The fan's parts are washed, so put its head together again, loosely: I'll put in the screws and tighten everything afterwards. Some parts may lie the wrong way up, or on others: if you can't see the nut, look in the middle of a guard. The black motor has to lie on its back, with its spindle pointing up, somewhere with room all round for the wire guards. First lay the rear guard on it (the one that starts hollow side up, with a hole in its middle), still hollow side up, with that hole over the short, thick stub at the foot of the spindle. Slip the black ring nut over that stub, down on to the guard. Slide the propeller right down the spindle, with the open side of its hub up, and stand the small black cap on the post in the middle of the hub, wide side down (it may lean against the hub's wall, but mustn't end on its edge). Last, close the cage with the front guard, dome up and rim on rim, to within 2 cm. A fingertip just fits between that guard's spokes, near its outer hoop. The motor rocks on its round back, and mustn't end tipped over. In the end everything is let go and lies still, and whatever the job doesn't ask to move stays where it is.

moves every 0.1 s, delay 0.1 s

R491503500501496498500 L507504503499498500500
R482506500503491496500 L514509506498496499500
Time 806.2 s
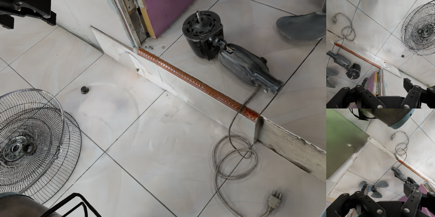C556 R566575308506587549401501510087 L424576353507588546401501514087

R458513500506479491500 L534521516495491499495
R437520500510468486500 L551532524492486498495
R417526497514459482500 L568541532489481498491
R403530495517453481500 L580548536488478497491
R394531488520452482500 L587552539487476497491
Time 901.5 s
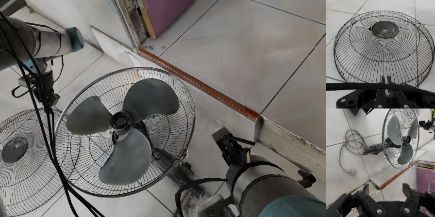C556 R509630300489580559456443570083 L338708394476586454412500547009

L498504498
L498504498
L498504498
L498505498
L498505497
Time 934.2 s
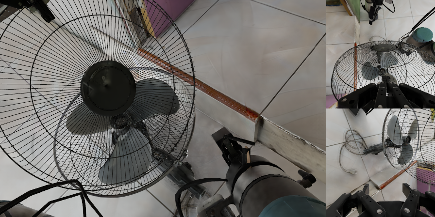C556 R509630300489580559456443570083 L434572349513598486427500432003

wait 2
L497508502498500499497
L495516505497500498497
L490535511494500496497
L487552516492500494497
L483565521490500492497
L480574524489500491497
L475578529487500489497
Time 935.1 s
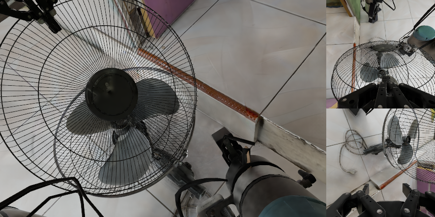C556 R509630300489580559456443570083 L431582353518596480427500432003

L471580534485500487497
L465581540481500484497
L461582544479500482497
L460584545477500480497
L460586545477500479497
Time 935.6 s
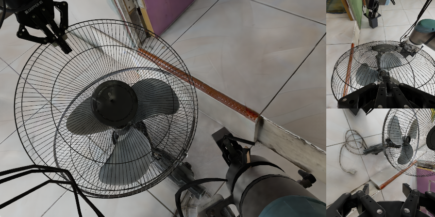C556 R509630300489580559456443570083 L422606363532588465427500432003

L463586541477500480497
L466587538477500480497
L470584532478500481497
L474582528479500482497
L479577522481499484497
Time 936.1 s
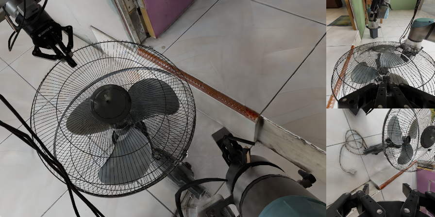C556 R509630300489580559456443570083 L411631375549569447426500432003

L483572518483499485497
L486565514485499487497
L489559511486500488497
L491550508488500490497
L493542506490500492497
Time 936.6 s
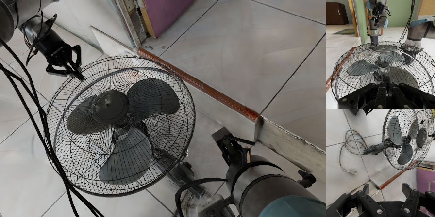C556 R509630300489580559456443570083 L406652380558551437427500432003

L495534505492500493497
L496528504494500495497
L497522503505500504497
L497518502516500513497
L497514502526500522497
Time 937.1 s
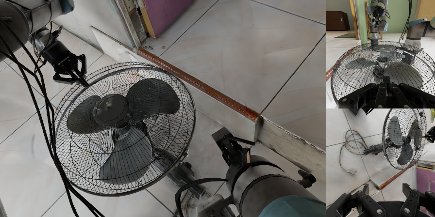C556 R509630300489580559456443570083 L404662382561544434427500432003

L497510502532500528496
L497507503536500531496
L497506503537500532496
L497504504538500532496
L496503504539500532496
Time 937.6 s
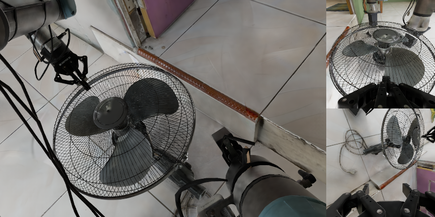C556 R509630300489580559456443570083 L403665382543577453426500432003

L497501504530499525496
L498500503521499517496
L498499502512499510496
L499500501506499505496
L499500500502500502496
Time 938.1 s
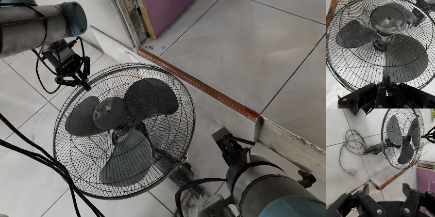C556 R509630300489580559456443570083 L403666383522595477427500432003

hold
hold
hold
hold
L500500500500500500514
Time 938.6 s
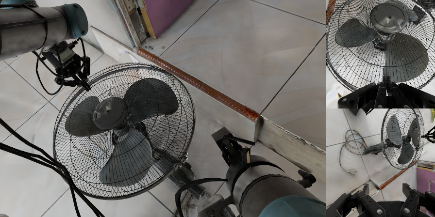C556 R509630300489580559456443570083 L402666383520596478427500432003

L500499500
hold
hold
L499495501500500500496
L499492502
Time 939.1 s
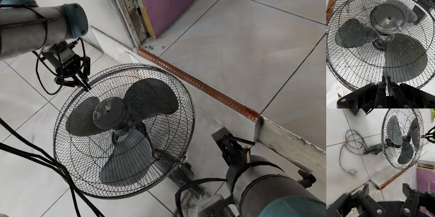C556 R509630300489580559456443570083 L402666383520596478427500432006

L498488503
L497485504
L496483504500500500504
L495481505500500500505
L494475506500500500505
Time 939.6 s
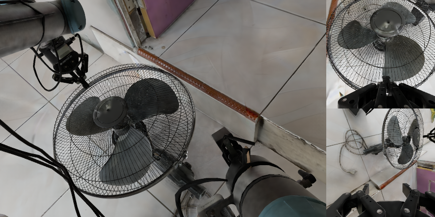C556 R509630300489580559456443570083 L402662384520595478426500432003

L493468508500500500505
L490457510
L488447512
L487444513
L488444513
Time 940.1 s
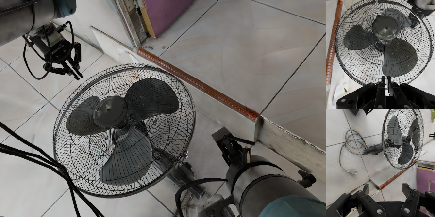C556 R509630300489580559456443570083 L400652386520595478426500432008

L490458509
L493472506
L496484503
L497492502
L498496501
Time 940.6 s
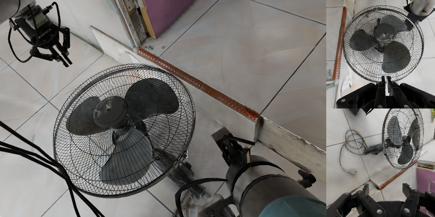C556 R509630300489580559456443570083 L397640389520595478426500432008

hold
hold
hold
hold
hold
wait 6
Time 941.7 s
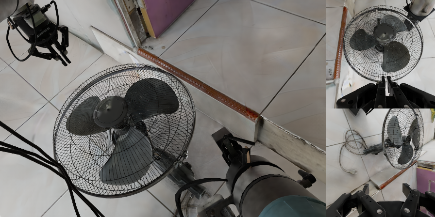C556 R509630300489580559456443570083 L397640389520595478426500432008

L499495501500500500518
L498489502500500500518
L497483504500500500540
L496477506500500500540
L495474506500500500540
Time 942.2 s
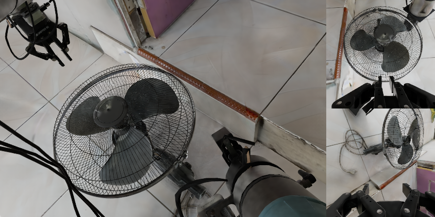C556 R509630300489580559456443570083 L397638389520595478427500432025

L494472507500500500540
L494473506501500500540
L494474506501500500538
L496481504501500500525
L497487503500500500520
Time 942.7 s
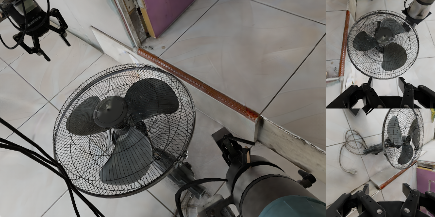C556 R509630300489580559456443570083 L395630391520595478427500432073

L498492502500500500507
L498495501
L499497501
hold
hold
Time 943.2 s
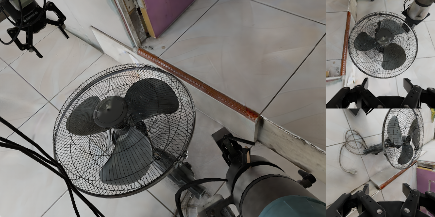C556 R509630300489580559456443570083 L395628392520595478427500432087

hold
hold
hold
hold
hold
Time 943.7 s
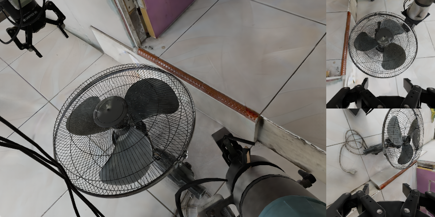C556 R509630300489580559456443570083 L394628392520595478427500432087

hold
hold
hold
hold
hold
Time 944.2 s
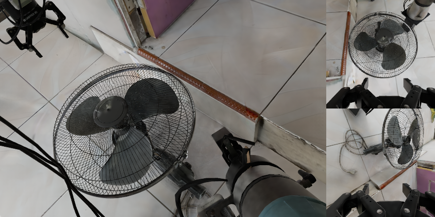C556 R509630300489580559456443570083 L394628392520595478427500432087

hold
hold
hold
hold
hold
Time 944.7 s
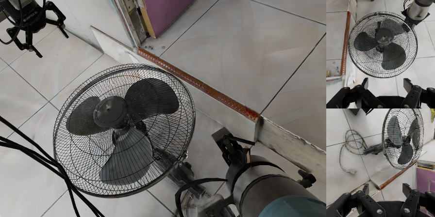C556 R509630300489580559456443570083 L394628392520595478427500432087

done
